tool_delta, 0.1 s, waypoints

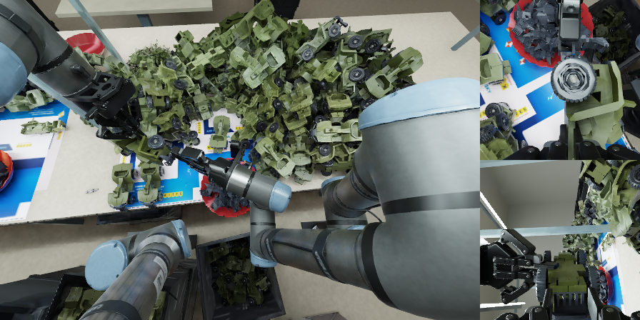R -166 447 198, -91 1 40, 0 100 -3, 37. L -267 421 239, 22 97 -13, -36 -5 -93, 8. Camera 759, 2 93 37, 100 -2 0

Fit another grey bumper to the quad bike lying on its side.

R501500512500500500463 L500500500500500499492
